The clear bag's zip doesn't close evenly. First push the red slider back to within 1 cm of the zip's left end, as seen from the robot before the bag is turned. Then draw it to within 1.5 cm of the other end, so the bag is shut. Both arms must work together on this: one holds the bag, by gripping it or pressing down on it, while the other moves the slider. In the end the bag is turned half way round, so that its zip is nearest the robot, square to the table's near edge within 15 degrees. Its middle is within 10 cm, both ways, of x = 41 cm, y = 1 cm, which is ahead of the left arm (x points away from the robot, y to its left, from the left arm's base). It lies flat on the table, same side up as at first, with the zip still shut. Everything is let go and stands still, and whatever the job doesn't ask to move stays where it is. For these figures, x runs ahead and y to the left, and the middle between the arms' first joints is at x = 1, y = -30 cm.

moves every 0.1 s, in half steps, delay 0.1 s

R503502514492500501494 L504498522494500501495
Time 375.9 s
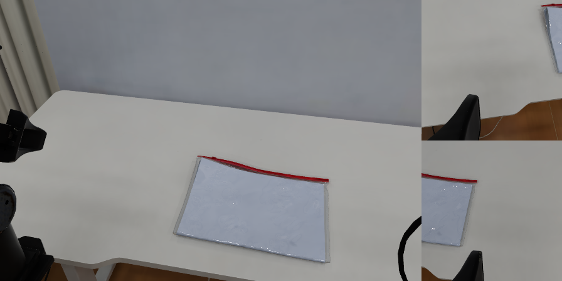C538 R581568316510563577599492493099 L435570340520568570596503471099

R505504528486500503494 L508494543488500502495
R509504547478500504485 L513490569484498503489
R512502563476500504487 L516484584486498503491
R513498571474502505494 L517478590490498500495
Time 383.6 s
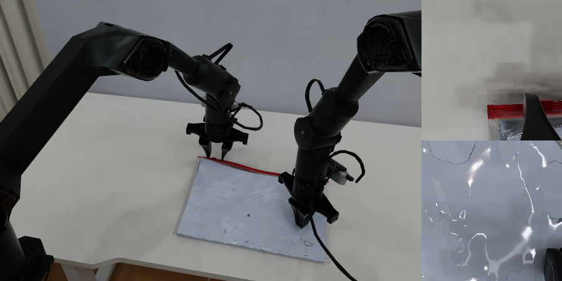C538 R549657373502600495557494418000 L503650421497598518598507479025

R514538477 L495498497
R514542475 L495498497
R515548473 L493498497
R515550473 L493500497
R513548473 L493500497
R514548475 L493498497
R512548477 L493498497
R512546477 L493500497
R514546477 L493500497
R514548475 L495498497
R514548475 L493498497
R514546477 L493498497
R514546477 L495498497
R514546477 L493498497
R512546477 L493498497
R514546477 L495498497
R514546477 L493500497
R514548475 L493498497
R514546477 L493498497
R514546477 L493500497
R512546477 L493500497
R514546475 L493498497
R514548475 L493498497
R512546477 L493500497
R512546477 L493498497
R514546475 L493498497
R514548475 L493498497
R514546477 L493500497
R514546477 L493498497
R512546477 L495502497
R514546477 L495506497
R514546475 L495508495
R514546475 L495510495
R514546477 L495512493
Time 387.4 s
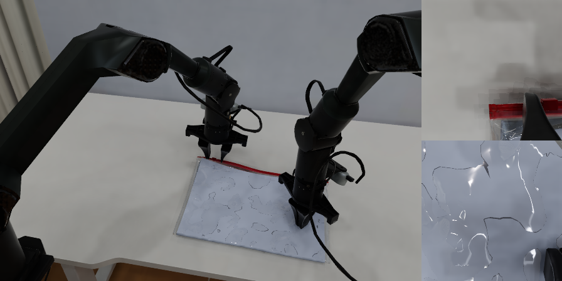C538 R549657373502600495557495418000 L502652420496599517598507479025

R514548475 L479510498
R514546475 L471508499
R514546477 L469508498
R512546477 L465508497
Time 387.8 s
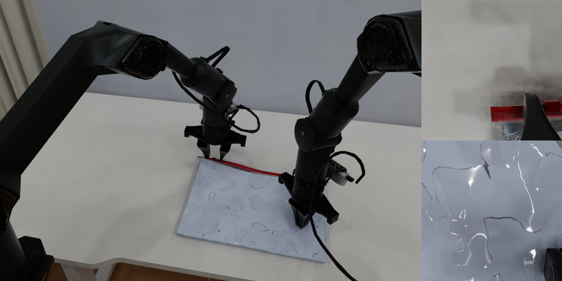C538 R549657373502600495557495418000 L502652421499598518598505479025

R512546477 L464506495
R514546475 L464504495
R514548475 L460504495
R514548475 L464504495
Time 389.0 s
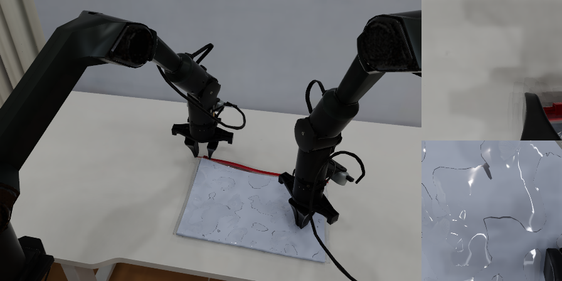C538 R549657373502600495557495418000 L495651422501598518598503479025

R514546475 L478506492495498505500
R514546475 L478506492494498503500
R514546475 L480506492494498503500
R514546475 L480506492494498503500
R514546475 L480506492494498503500
R514546477 L480506492494498503500
R514546477 L480506492494498503500
R514546475 L480506492495498505500
R514546475 L480506492495498505500
R514546475 L482506491496498503500
R514546477 L482506491496498503500
R514546477 L484506491494498503500
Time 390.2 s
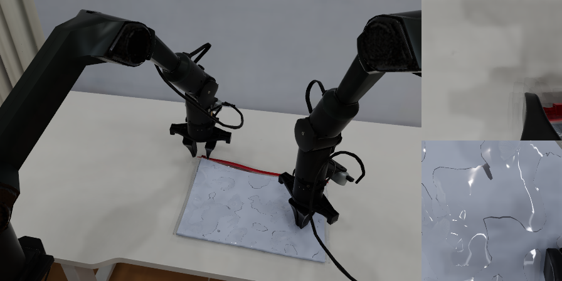C538 R549657373502600495557495418000 L494651423501598518598503479025

R514546475 L484506491495498505500
R514546475 L486506490495498505500
R514546477 L486506490495498505500
R514546477 L486506490495498505500
R514546475 L486506490495498505500
R514546475 L486506490495498505500
R514546475 L486506490495498505500
R514546477 L486506490495498505500
R514546477 L486506490495498505500
R514546475 L486506490494498503500
R514546475 L488506492
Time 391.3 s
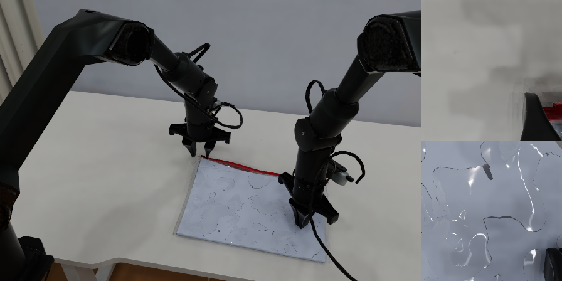C538 R549657373502600495557495418000 L494651423501598518598503479025

R514546477 L488506492
R514546477 L489504494
R514546477 L500506490498498509495
R514546475 L508508486499498515495
R514546475 L515508485501498514493
R514546475 L520508486500502510495
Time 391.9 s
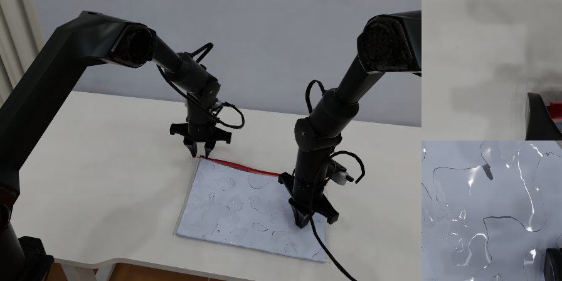C538 R549657373502600495558495418000 L494651422497598517598506481020

R514546475 L530510484
R514546475 L537512483
R514546475 L545514481
R514546475 L552514482
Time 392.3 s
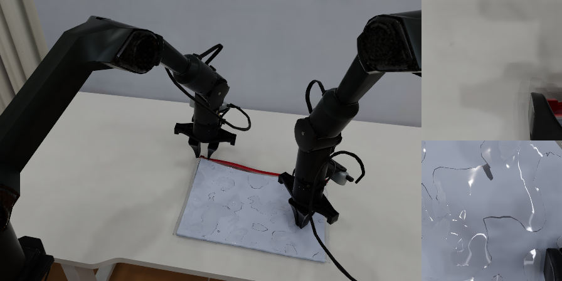C538 R549657373502600495558495418000 L496651421493598517598511481017

R514546475 L555514481
R514546475 L559514481
R514546475 L550514482501504496500
R514546475 L550514482501504496500
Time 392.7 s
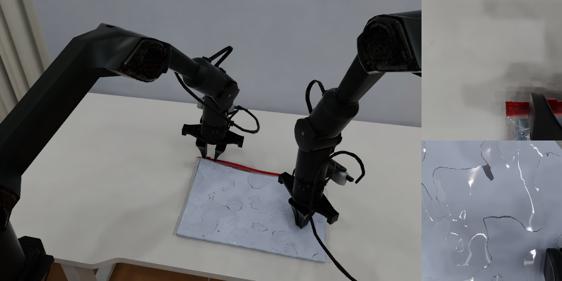C538 R549657373502600495558495418000 L500652420491598517597512481017

R514546475 L548514485501504494500
R514546475 L548514485501504494500
R514546475 L544514484501504494500
R514546475 L544516484501502494500
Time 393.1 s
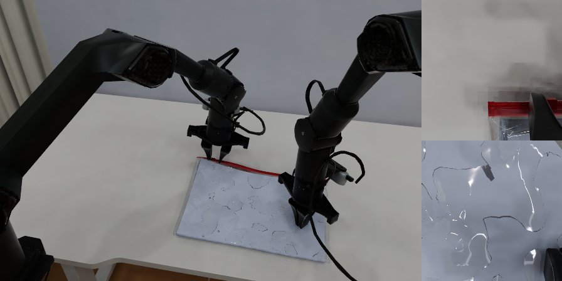C538 R549657373502600495558495418000 L503652420491598517597513481017

R514546475 L544516484501502494500
R514546475 L546516485501502494500
R514546475 L544516484499504494500
R514546475 L538514485499504494500
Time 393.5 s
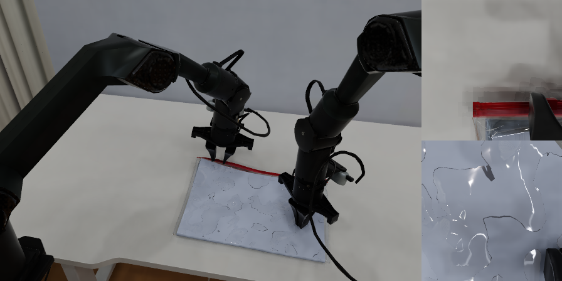C538 R549657373502600495558495418000 L505652419490598517597513481017

R514546475 L534514485501504494500
R514546475 L532514486501504494500
R514546475 L530514488501504494500
R514546475 L530512488501502494500
R514546475 L528512488501502494500
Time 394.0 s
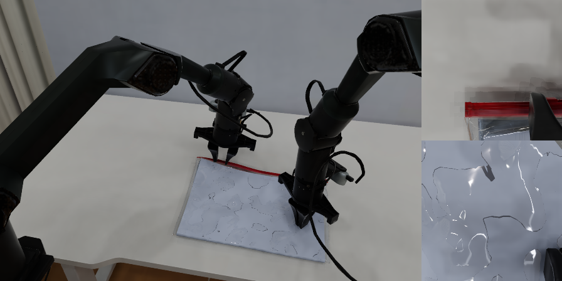C538 R549657373502600495558495418000 L506653419490598517597513481017

R514546475 L528512488501502494500
R514546475 L528512488501504494500
R514546475 L528512488501504494500
R514546475 L526512489501504494500
R514546475 L528512488501504494500
R514546475 L528512488501504494500
R514546475 L526512489501504494500
R514546475 L526512489501504494500
R514546475 L526512489501504494500
R514546475 L528512488501504494500
R514546475 L528512488501504494500
R514546475 L526512489501502494500
R514546475 L524512489501502494500
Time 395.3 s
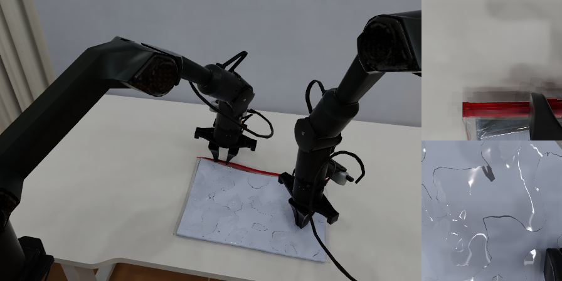C538 R549657373502600495558495418000 L507653419490598517597513481017

R514546475 L524512489501502494500
R514546475 L522512490499502494500
R514546475 L522512490
R514546475 L522512490
R514546475 L520512490
R514546475 L519510490
R514546475 L519510490
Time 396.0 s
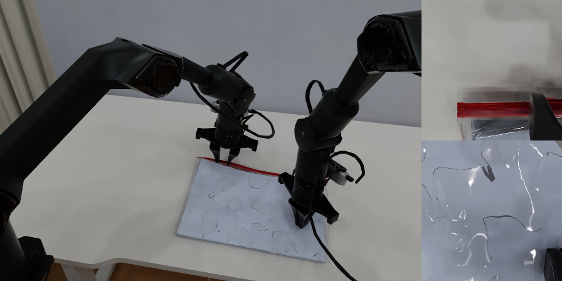C538 R549657373502600495558495418000 L507653419491598517597512481017

R514546475 L519510490
R514546475 L529512490499502494500
R514546475 L541516488499502494500
R514546475 L549516489501504494500
R514546475 L550518486501504496500
R514546475 L541516488
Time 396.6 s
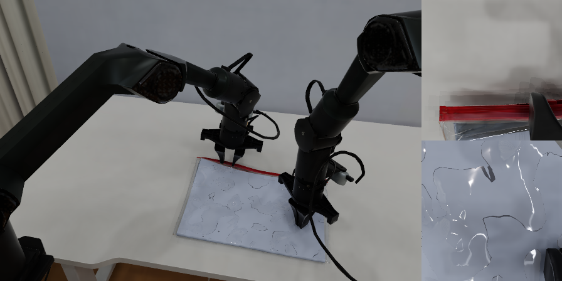C538 R549657373502600495557495418000 L511654419492598517597511480017

R514546475 L534516487501500496500
R514546475 L532516488
R514546475 L533516490501500494500
R514546475 L526514489
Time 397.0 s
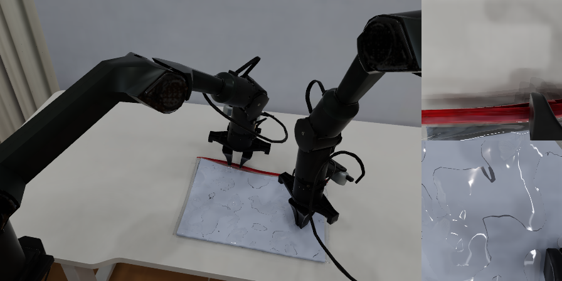C538 R549657373502600495557495418000 L516654418493598518597511480017

R514546475 L524514489
R514546475 L525516491
R514546475 L526516489
R514546475 L528516488501500496500
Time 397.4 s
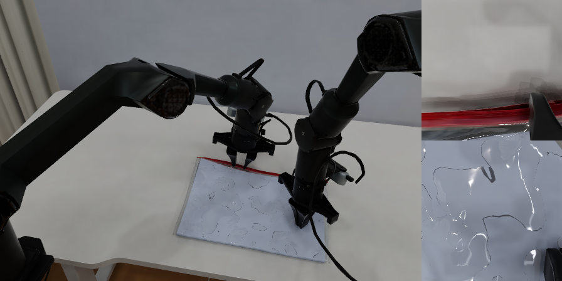C538 R549657373502600495557495418000 L518655418494598519597510479017

R514546475 L522516490
R514546475 L515514491
R514546475 L511514492
R514546475 L507512493
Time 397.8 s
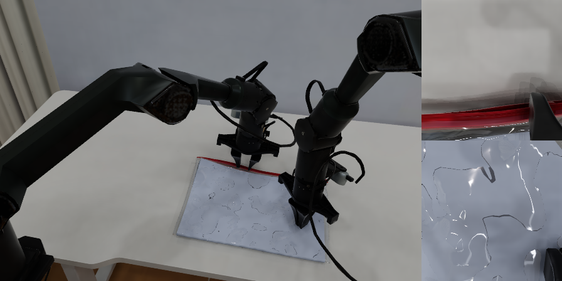C538 R549657373502600495557495418000 L521655417495598520597509479017

R514546475 L505512493
R514546475 L505512493
R514546475 L505512493
R514546475 L505512493
R514546475 L505512493
R514546475 L505512493
R514546475 L505512493
R514546475 L505512493
R514546475 L503512493
R514546475 L503510493
R514546475 L501510494
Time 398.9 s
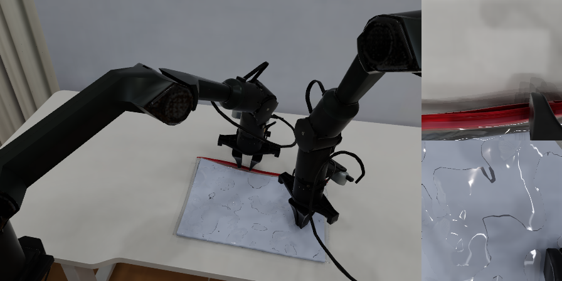C538 R549657373502600495557495418000 L521655417496598520597509479017

R514546475 L499510494
R514546475 L499510494
R514546475 L499510494
R514546475 L497510494
R514546475 L507512493
R514546475 L517516491500498500500
R514546475 L522516490500498498500
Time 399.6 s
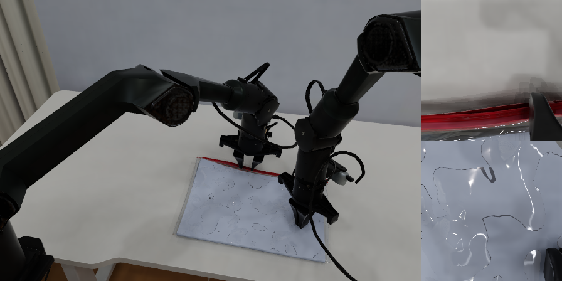C538 R549657373502600495557495418000 L523656417496598521597508479017

R514546475 L522516490
R514546475 L528516488501500496500
R514546475 L532518488501502494500
R514546475 L530518488500502492500
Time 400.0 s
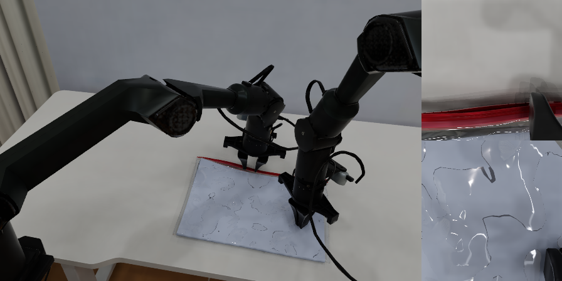C538 R549657373502600496557495418000 L525656417495598521598509481017

R514546475 L532518486502502491500
R514546475 L536518485502504489500
R514546475 L539520482502504489500
R514546475 L543520482502504489500
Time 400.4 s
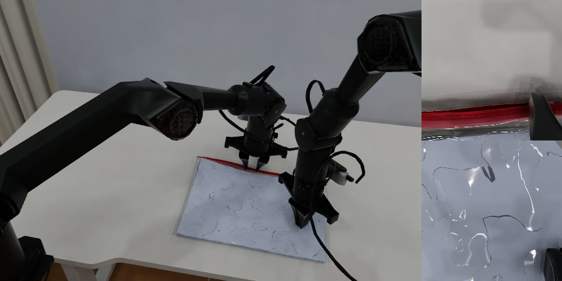C538 R549657373502600496557495418000 L525656417495598521598509482017

R514546475 L547520481504504489500
R511546473 L545520479502506489500
R511546473 L543520478502506489500
R511548471 L539520478500506492500
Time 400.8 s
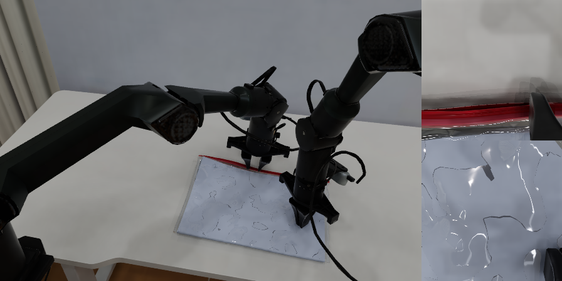C538 R549657373501600496556496417000 L527656417496597522598508482017

R511548471 L538520476500506492500
R511546471 L536520477500506492500
R511546473 L534520477500506492500
R509546474 L534520477500506492500
